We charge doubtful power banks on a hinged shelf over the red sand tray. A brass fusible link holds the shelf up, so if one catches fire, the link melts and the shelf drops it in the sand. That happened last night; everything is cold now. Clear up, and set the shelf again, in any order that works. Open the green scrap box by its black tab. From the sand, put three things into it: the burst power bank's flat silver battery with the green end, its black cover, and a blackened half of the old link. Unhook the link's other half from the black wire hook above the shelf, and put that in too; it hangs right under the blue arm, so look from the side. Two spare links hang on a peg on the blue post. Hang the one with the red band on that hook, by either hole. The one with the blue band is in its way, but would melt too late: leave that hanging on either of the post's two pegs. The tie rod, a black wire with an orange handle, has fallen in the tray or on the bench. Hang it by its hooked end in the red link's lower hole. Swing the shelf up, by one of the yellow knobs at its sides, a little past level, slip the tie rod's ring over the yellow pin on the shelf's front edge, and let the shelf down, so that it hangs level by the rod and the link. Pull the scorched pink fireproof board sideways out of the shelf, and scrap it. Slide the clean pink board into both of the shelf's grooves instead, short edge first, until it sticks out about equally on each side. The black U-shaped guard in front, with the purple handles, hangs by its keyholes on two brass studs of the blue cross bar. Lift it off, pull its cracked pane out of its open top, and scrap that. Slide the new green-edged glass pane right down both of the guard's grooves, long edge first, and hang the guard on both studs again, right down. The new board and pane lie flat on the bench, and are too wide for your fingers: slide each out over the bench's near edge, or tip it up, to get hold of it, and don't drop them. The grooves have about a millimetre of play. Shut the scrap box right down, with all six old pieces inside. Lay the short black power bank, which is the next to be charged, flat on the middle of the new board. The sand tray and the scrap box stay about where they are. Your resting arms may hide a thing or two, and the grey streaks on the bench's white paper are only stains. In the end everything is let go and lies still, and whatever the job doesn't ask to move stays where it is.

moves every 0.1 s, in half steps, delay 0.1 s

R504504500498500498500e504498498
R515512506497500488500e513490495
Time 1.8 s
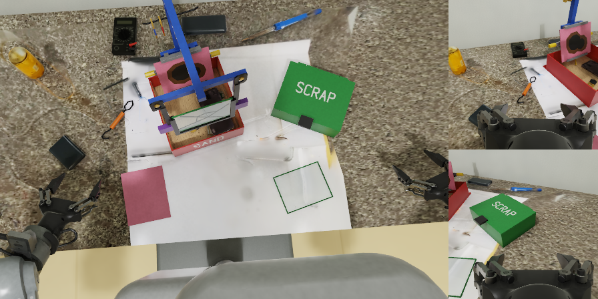C576 R612720301468560573591497542090e585698175 L414717288515558580598500482089e426677143

R531524512495498475500e527480491
R540532515492494463500e544470487
R548534522492492453500e556458485
R551530530493488445500e566448486
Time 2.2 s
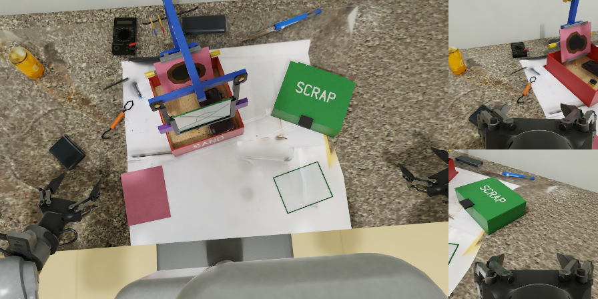C576 R620725304480567571588481543090e590694173 L414717288515558580598500482089e426677143

R544524538495480439500e574438489
R531516546500474436500e580430491
R510508554504466436500e583422498
R479502558507458438500e582418506
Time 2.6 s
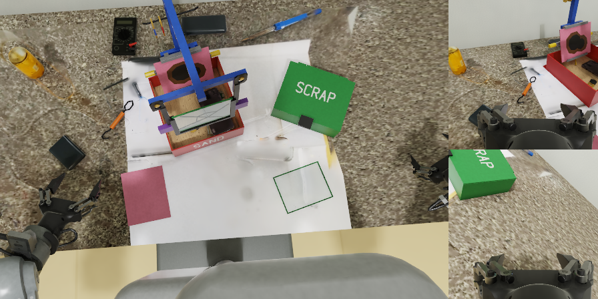C576 R630728313503571570566446552090e604682171 L414717288515558580598500482089e426677143

R446500560511452443500e581416516
R407502553512446451500e578416524
R374508541513440459500e573416531
R348512524514438469500e568420538
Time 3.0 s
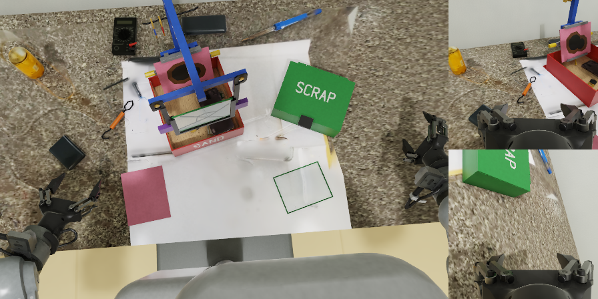C576 R619727325504561579521422559090e618667174 L414717288515558580598500482089e426677143

R333518500513438479500e559424541
R327520477512440487500e551432542
R336522458509446493500e543442543
R351522448506454499500e535452541
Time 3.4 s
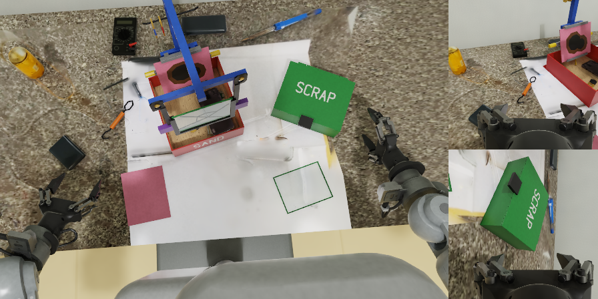C576 R587728326479552583486415550090e629654181 L414717288515558580598500482089e426677143

R376516445504460502500e528462536
R407512452502470504500e519472528
R447508469500482502500e512482518
R476506483500492502500e505492509
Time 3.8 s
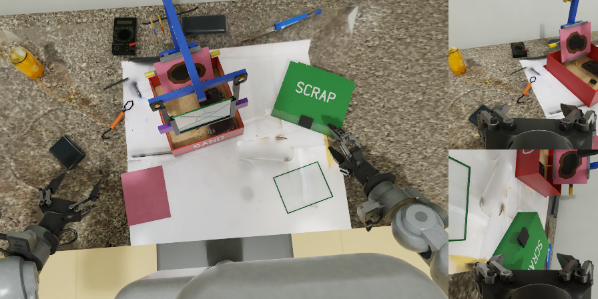C576 R565730316458549576475413543090e634647187 L414717288515558580598500482089e426677143

R493502495
R498502496
hold
hold
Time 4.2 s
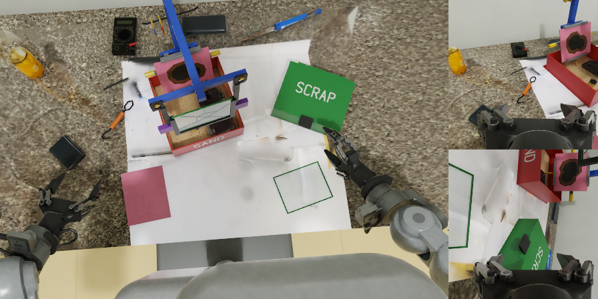C576 R564730316457549576475413542090e635646189 L414717288515558580598500482089e426677143

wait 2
R493514511500500500484
R485528524500500498484
R480534532500500498473
R478532534500498500481
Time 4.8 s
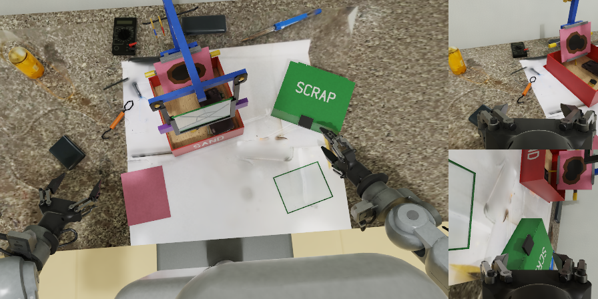C576 R562734318458549576475413543073e636648193 L414717288515558580598500482089e426677143

R480530536500498500475
R481526538500500500483
R479522538500500500479
R481520540502500500486
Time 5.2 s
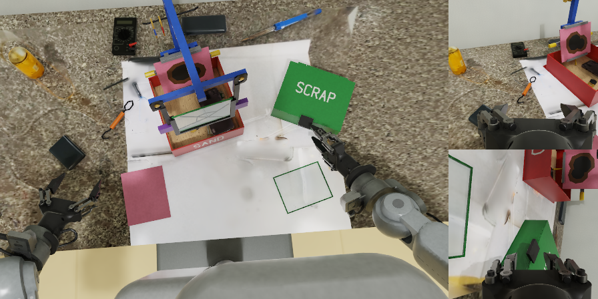C576 R558741324457550575475413543045e637655202 L414717288515558580598500482089e426677143

R486500537501500506486
R488486529500502514492e480544483
R495462522499502522495e482528470
R504444517498506530500
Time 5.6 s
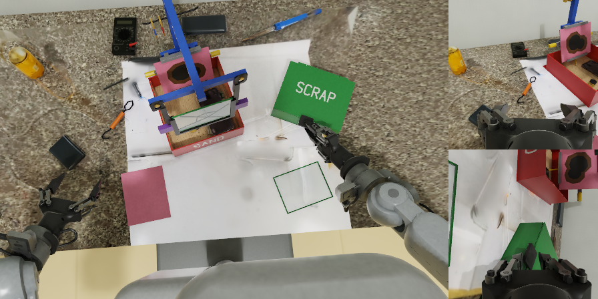C576 R555741329453548575481412544029e635661204 L414717288515558580598500482089e426677143

R512430520498510534500
R511430522494510535500
R513428528486510531500
R514428534479510528500
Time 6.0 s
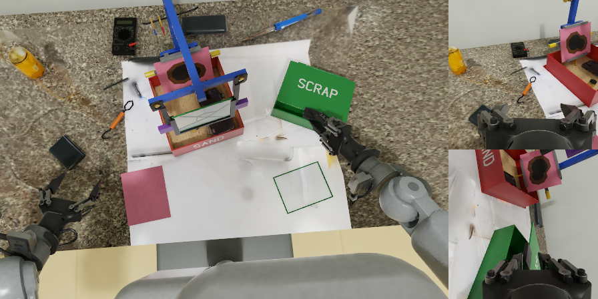C576 R556728333448539576505413549028e634661200 L414717288515558580598500482089e426677143

R513426542477508525500
R515430546477510523500
R519434557477512521500
R519436561477512521500
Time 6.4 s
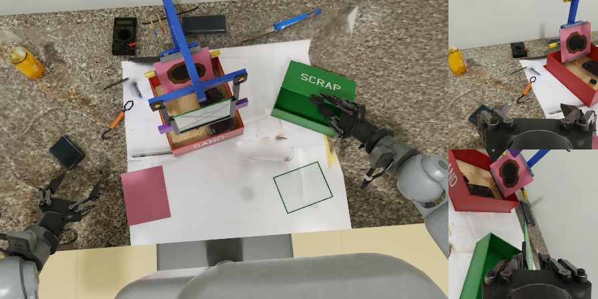C576 R559716340445543572525427563028e636659204 L414717288515558580598500482089e426677143

R522442567476512519500
R524446569476514519500
R525454574476516517500
R525462574474516515500
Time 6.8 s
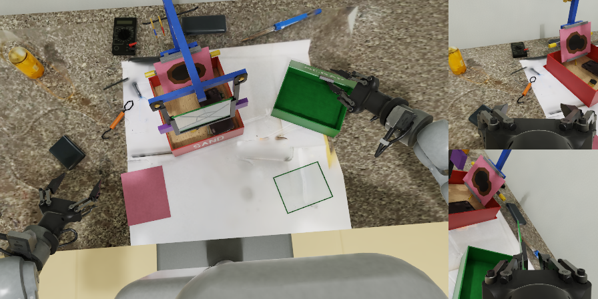C576 R564706353446549568545449573028e639654216 L414717288515558580598500482089e426677143

R518474549485508506500
R511482524
R502498504
hold
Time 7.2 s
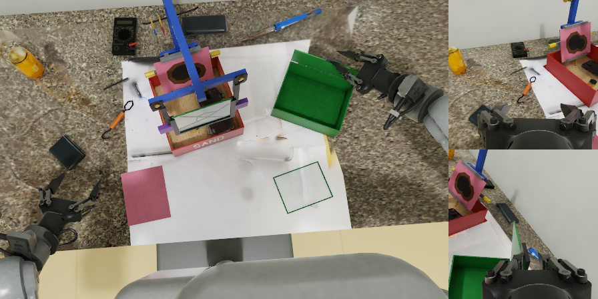C576 R566703359447552567549455574028e641648224 L414717288515558580598500482089e426677143

hold
hold
hold
Re505472509
Re508444517
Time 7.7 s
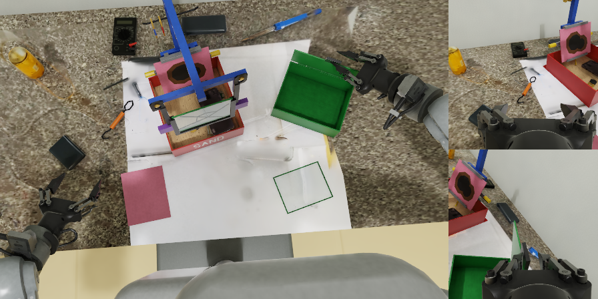C576 R566703359447551567550455574028e641647224 L414717288515558580598500482089e426677143

R502504498e509426523
R501510494e506442519
R499514492
R499514492
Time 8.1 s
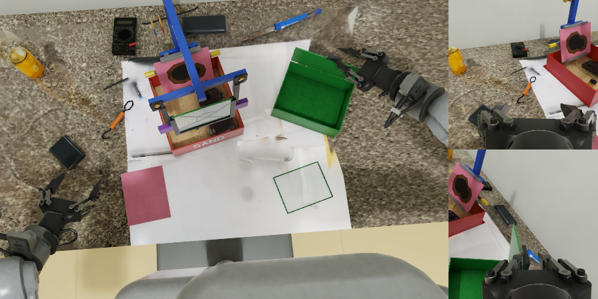C576 R566702360447551567550454574028e642637227 L414717288515558580598500482089e426677143

R498508496
hold
hold
R509496525487506507500
R520490553474514513500
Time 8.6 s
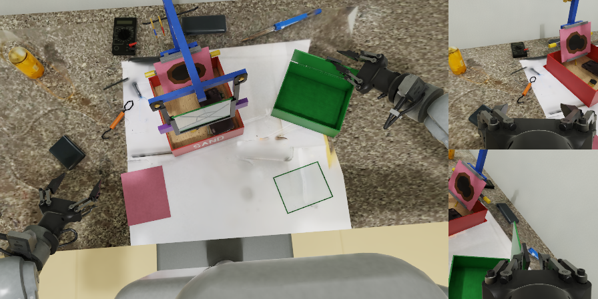C576 R566703360446552567551457575028e642635229 L414717288515558580598500482089e426677143

R520490549483508506500
R518496551483508504500
R522506555473514509500
R519504545480510502500
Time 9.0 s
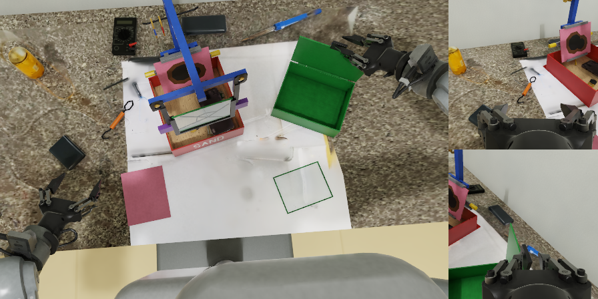C576 R570701370447557563561474575028e640623241 L414717288515558580598500482089e426677143

R515506544482508502500
R518516549475512507500
R520516551478510501500
R512516538482506500500
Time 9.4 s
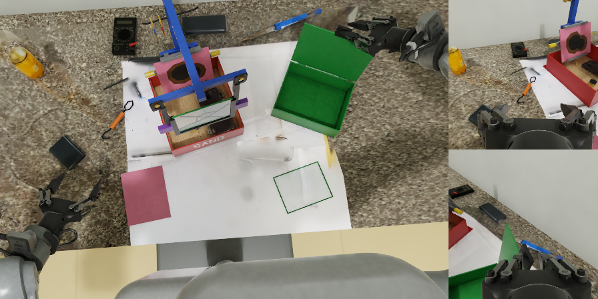C576 R574702379450564558568488572028e635614254 L414717288515558580598500482089e426677143

R509516529484506502500
R513516530484508502500
R517498508490504499500
R520478486
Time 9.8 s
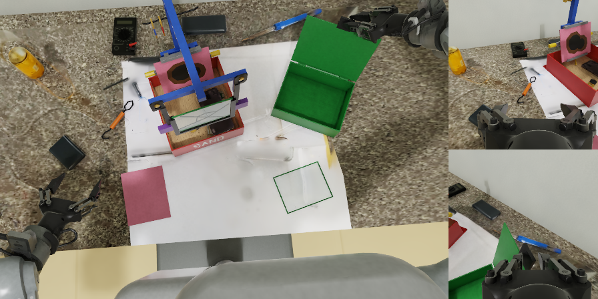C576 R576704385451570553571497570028e630611263 L414717288515558580598500482089e426677143

R523464475
R527462475
R518474484
R507488495
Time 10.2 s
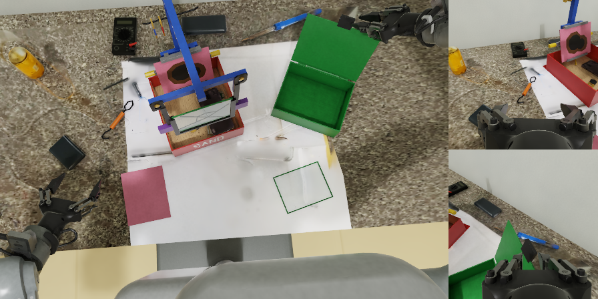C576 R581698381452570552571497570028e632611258 L414717288515558580598500482089e426677143

hold
hold
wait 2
R494508469500504500509
R485512442500506498509
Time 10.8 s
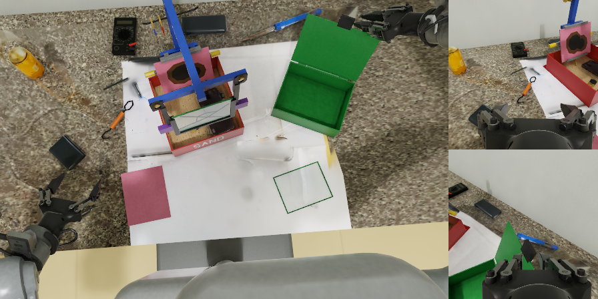C576 R581698380453571553572496569029e634611255 L414717288515558580598500482089e426677143

R477514427500506500506
R481504455
R470508464502504502506
R460516461502508500506
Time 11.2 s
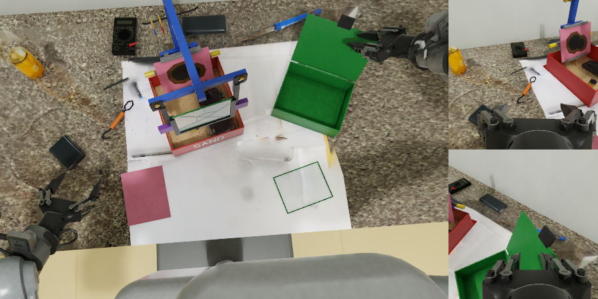C576 R577701369456571555575495566037e639618244 L414717288515558580598500482089e426677143

R446524447502508502500
R441526453502508502506
R439526458502506502505
R435530458500506502500
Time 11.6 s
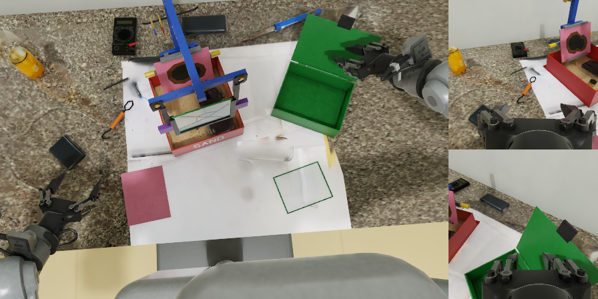C576 R568705362459570559578494562044e640623240 L414717288515558580598500482089e426677143

R457524469
R456526466500502500506
R451528470502506498506e491476527
R433538454498506500500e485468540
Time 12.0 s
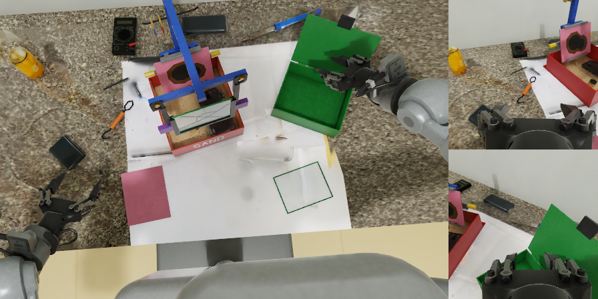C576 R558710356462568562582494557051e640622242 L414717288515558580598500482089e426677143

R456528466
R455526468498500500506
R449526470502506500506
R435534456500506498500
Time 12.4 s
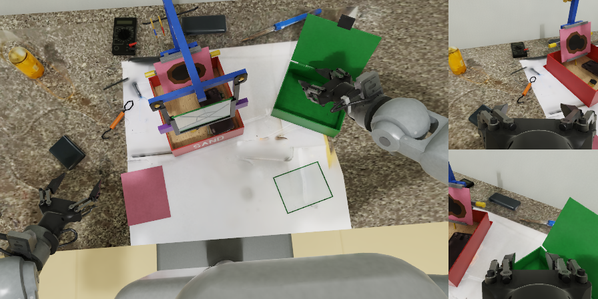C576 R549714351465568565585494553056e637618249 L414717288515558580598500482089e426677143

R452528464
R452528466498500500505
R447528469500506500505
R433536454498504500500
